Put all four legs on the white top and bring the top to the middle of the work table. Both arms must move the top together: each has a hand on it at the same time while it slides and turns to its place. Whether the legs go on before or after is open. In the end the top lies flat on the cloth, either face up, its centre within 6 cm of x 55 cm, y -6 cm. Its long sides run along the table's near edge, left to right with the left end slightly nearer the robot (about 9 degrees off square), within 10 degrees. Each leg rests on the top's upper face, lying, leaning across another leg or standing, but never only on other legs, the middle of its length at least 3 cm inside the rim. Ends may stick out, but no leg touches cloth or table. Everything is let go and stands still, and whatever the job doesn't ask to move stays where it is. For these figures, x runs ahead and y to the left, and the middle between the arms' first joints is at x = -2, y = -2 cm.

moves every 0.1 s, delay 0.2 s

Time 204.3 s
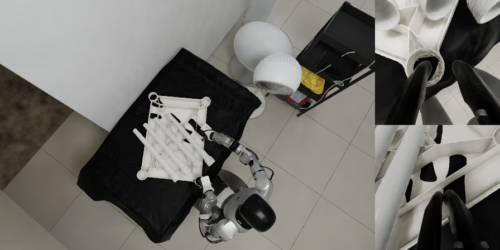C575 R515854331436568536559514579000e576806288 L521854259482579559596501528028e522827194

R507514503501501497500 L499505502
R509511501500501496500 L499501501500500500471
R509511500500501496500 L499500501500499500471
R509510500499501496500 L501500500500500499486
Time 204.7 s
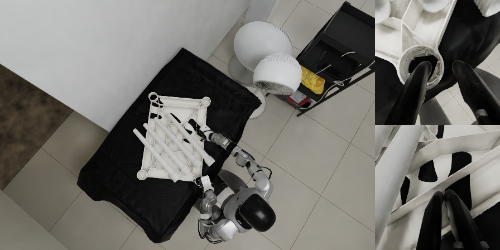C575 R513856332433565537558514580000e572807286 L521856260482578560596500529021e521826193

R509510500499501496500
R509511500499501496500
R508509499499501496500
R514513499499502496500 L487499496
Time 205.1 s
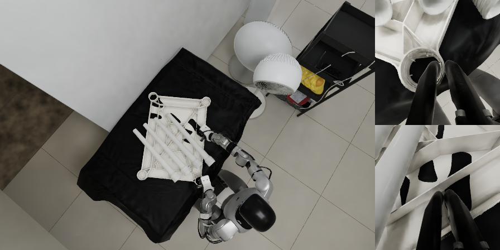C575 R513856332433565537558514580000e572807286 L521855260482578560596500528005e521826193

R521516500499503495500 L476498494500501500496
R523517500498505495500 L462496492
R526520501497507493500 L451494492499500504496
R528521500497508491500 L445493492499498506495
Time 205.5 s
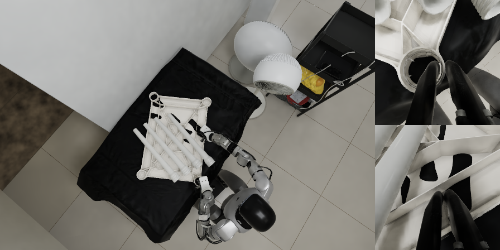C575 R514856331432563537556513582000e575808286 L519855259490578561597494523005e517823190

R529523499497509489500 L443491493500497507496
R529522498497510488500 L442490495501496508496
R528522497496511487500 L441488497502495509496
R527521496496511487500 L439487499503495510496
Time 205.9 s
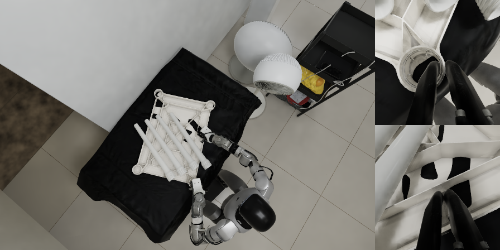C575 R515855330434563541560511579000e578810286 L510855255498580559598490516004e510817187

R527522495495511487500 L436486499504494512496
R526521494495511487500 L433486501504494513495
R525522493495510487500 L433485502503495513495
R524522491495510487500 L432485504503495513495
